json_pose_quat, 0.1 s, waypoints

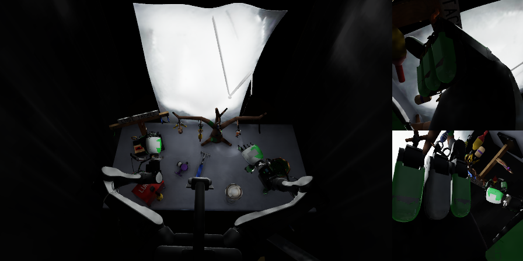R 416 -239 172, 17 62 -77, -81 -35 -46, 95, tips 33 134 68, 38 10 78, 23 75 5, 37 73 -8, 46 76 -27. L 491 314 212, 71 37 -60, 69 -17 70, 23, tips 22 -95 80, 22 -46 83, 17 -74 18, 35 -74 8, 51 -73 -3. Camera -157 2 1291, 56 2 -83, 4 -100 0
{"right": {"position": [0.416, -0.239, 0.172], "rotation": [0.329, -0.819, 0.463, 0.084], "gripper": 0.095, "thumb": [0.033, 0.134, 0.068], "index": [0.038, 0.010, 0.078], "middle": [0.023, 0.075, 0.005], "ring": [0.037, 0.073, -0.008], "little": [0.046, 0.076, -0.027]}, "left": {"position": [0.491, 0.314, 0.212], "rotation": [0.129, 0.637, 0.629, 0.426], "gripper": 0.023, "thumb": [0.022, -0.095, 0.080], "index": [0.022, -0.046, 0.083], "middle": [0.017, -0.074, 0.018], "ring": [0.035, -0.074, 0.008], "little": [0.051, -0.073, -0.003]}}

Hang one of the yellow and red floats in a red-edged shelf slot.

{"right": {"position": [0.415, -0.237, 0.171]}, "left": {"position": [0.489, 0.326, 0.214], "rotation": [0.166, 0.623, 0.651, 0.400], "gripper": 0.000}}
